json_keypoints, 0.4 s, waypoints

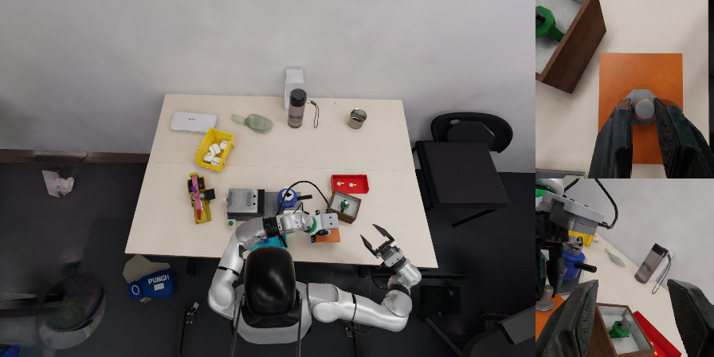R 190 -319 204, 76 64 14, 51 -71 49, 49. L 224 -207 104, -1 -66 -75, -100 1 1, 16. Camera 2 0 1058, 41 0 -91, -4 -100 -2
{"right": {"points": [99.0, -396.3, 187.3, 172.0, -294.9, 186.7, 207.5, -344.0, 220.5]}, "left": {"points": [224.9, -128.0, 194.3, 205.6, -206.7, 103.9, 241.7, -206.9, 103.6]}}

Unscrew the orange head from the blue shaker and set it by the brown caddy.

{"right": {"points": [79.3, -388.7, 214.5, 154.7, -289.4, 205.5, 191.0, -338.6, 239.7]}, "left": {"points": [230.1, -143.6, 176.3, 218.4, -215.1, 80.1, 239.2, -215.8, 80.3]}}
